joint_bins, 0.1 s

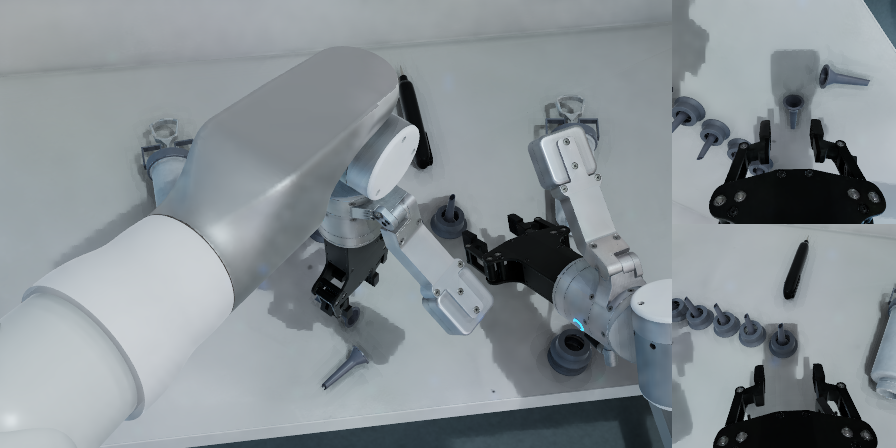R joints 47 38 -61 -84 67 26 -19, 626 -132 69, 79 32 -52, 37 -93 -1, 43. L joints -89 -2 108 -38 -10 -3 -72, 572 10 70, 12 -5 -99, -74 66 -13, 33. Camera 110 57 802, 59 -4 -81, -6 -100 0

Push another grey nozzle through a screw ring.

118 146 131 108 132 124 125 156 129 128 127 129 129 128 128 123
